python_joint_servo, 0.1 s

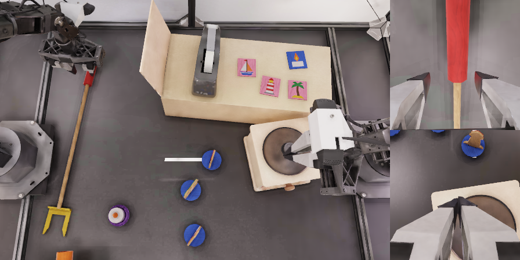R joints 16 -37 40 -13 54 20, -39 -190 251, 0 57 -82, 100 1 1, 0. L joints 56 2 38 0 54 -27, 241 302 57, -6 2 -100, -11 -99 -1, 42. Camera -161 4 795, 30 -1 -95, 0 -100 1
right.servo_j([0.272, -0.638, 0.703, -0.220, 0.935, 0.349])
right.gripper.move(0.000)
left.servo_j([0.984, 0.030, 0.660, -0.002, 0.945, -0.472])
left.gripper.move(0.042)

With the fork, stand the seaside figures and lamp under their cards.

left.servo_j([0.982, 0.031, 0.645, 0.000, 0.945, -0.465])
left.gripper.move(0.043)
